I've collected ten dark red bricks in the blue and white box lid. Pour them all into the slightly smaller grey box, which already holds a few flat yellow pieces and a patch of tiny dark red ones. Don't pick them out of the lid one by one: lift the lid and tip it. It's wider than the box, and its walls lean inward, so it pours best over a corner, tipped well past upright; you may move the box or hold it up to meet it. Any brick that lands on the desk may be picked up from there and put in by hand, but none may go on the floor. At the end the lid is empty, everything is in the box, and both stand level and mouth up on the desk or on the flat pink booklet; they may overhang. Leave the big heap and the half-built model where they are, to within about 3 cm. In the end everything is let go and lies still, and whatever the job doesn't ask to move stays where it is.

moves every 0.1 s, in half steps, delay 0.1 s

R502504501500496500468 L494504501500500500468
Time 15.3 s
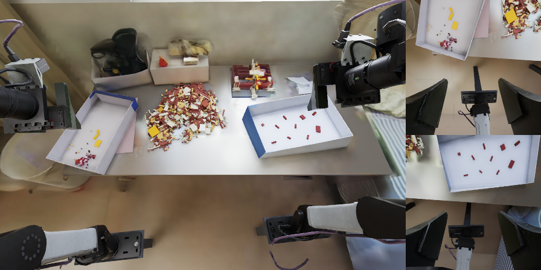C561 R581601330496587550600499509087 L407603315496588548600499509087

R503508500498492499468 L489508504500500500468
R507518501497484498480 L477518507503502500480
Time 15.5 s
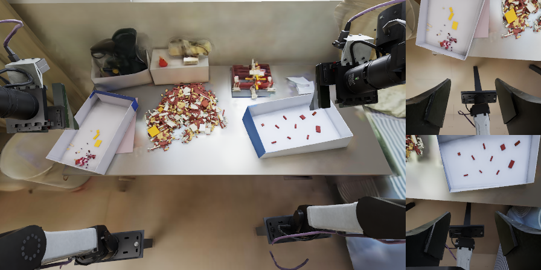C561 R581601330496587550600499509066 L407603315496588547600499509066

R509524502495476496500 L462524513504504501500
R510534503494464495500 L448532520508508499500
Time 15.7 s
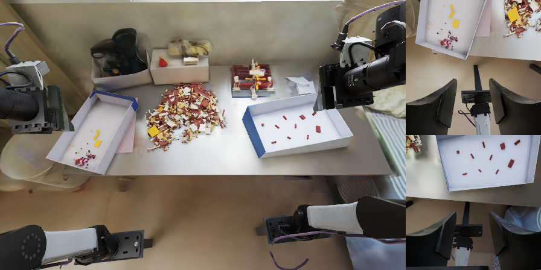C561 R582603330496588548599498511056 L404605314496589545599500510055

R509540505492452497500 L443532526514514498500
R511546506491444495500 L441536532517518498500
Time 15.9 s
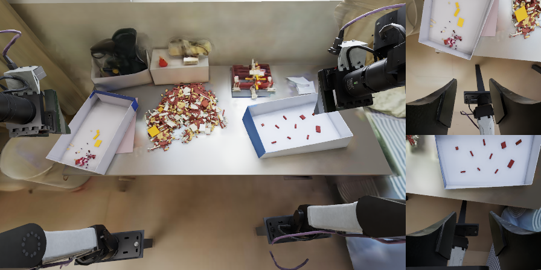C561 R583605330494589546598497518056 L399609315495589545599500512055

R509548507491440495500 L441538535518522499500
R508550509491438495500 L443536539521524499500
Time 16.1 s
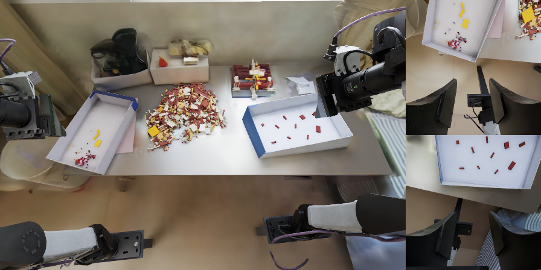C561 R585610330490591541594496533056 L393614315496589546599499510055

R507550508492438497500 L442540544521526499500
R508550506492438497500 L442542544522526497500
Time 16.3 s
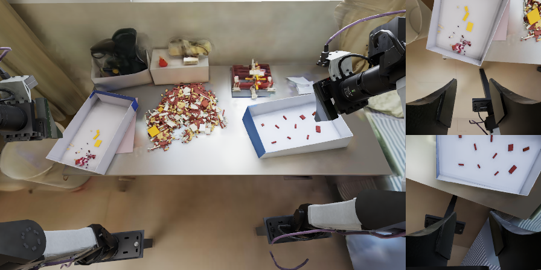C561 R586614330486592536589496545056 L387618316498587549600498508055

R506550505490436497500 L444542545522528497500
R505550504490436497500 L446540542522528497500
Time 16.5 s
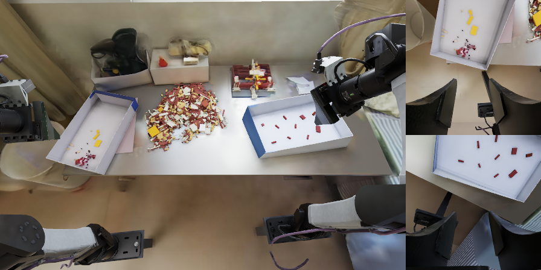C561 R587617330484593533584495554056 L384621318500586550600497505055

R504552501488436498500 L449538541522528497500
R505552494487438497500 L452540538522526497500
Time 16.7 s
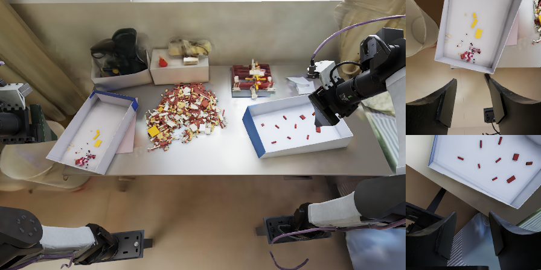C561 R588620331481594528575495566056 L379625319502585553600496501055

R506550492486438499500 L453540537522526497500
R505550491486438499500 L454540535522526497500
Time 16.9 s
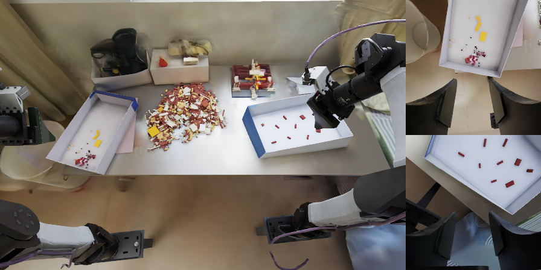C561 R590625332479595522562495578056 L373630321506583556600496496055

R504552488483440499500 L456540536524526499500
R502552484481440498500 L458540533522524497500
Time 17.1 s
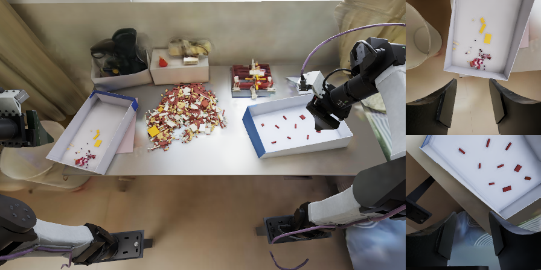C561 R590628332479596519553496585056 L370633322507581557600495494055

R504552483481440498500 L461540533522524497500
R506550479480440497500 L462540531520522498500
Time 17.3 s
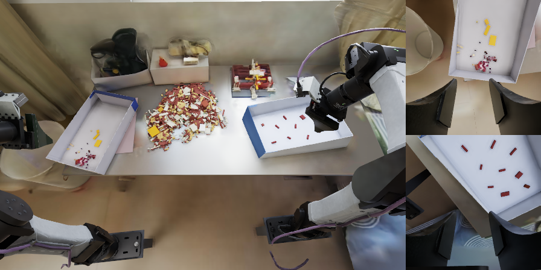C561 R591632333477597512538497592056 L365638324510579560599495489055

R507550478478440495500 L464540530520520498500
R509548476477440494500 L468538528518518497500
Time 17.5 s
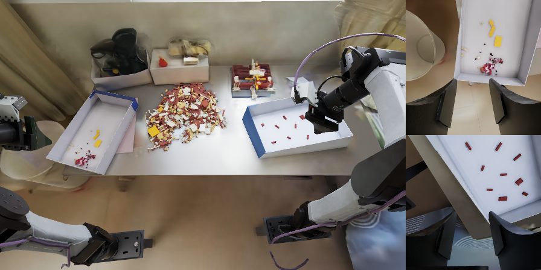C561 R592636333477597507525499597056 L361642325512578561599495486055

R507546472477446494500 L470534525518516497500
R505536471478456495500 L480524522515514497500
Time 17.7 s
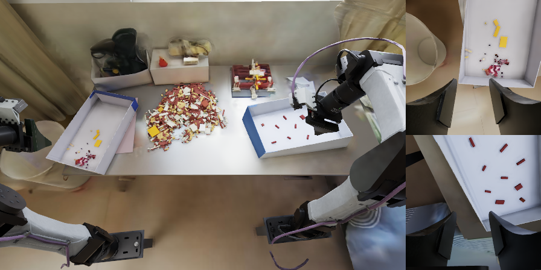C561 R593639333479598502513501599056 L358645326514577562599495484055

R502530471480462497500 L484516523514514498500
R498526473481464498500 L488512521514512498500
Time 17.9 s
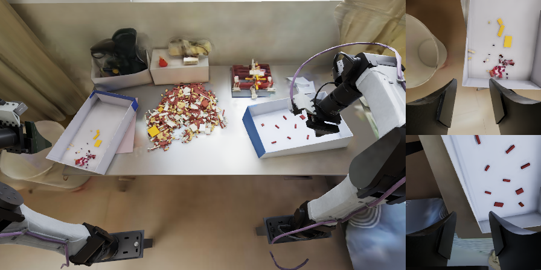C561 R594641333481598498505503600056 L357648326515576563598495482055

R497526472481468498500 L487508520512510497500
R496522473481474498500 L488504518512508497500
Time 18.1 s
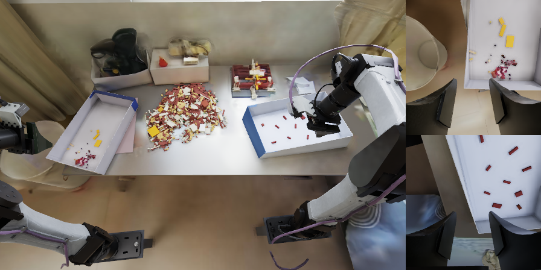C561 R595643333482598496498504600056 L356650327516576563598496481055

R497520475481476498500 L489502517512508497500
R497520475483478499500 L488500518512506497500
